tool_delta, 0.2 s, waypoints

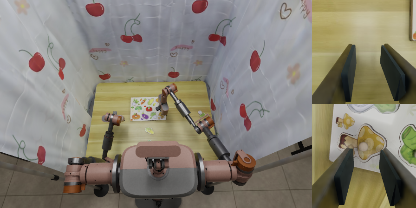R 40 1332 649, -4 100 -3, -27 2 96, 27. L -313 1292 564, -1 94 34, 100 0 2, 25. Camera 1382, -1 88 48, 100 1 0

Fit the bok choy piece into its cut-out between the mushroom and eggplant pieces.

R493502498499500516500 L500500500500500500501
